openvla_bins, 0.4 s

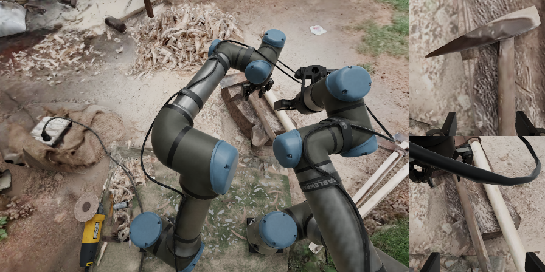R 308 -98 749, 2 3 100, 100 -1 -2, 88. L 224 -180 978, -3 47 88, 96 -23 16, 66. Camera 1035, -2 -50 -87

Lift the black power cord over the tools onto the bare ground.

128 128 128 128 128 128 255 46 158 112 125 133 130 180
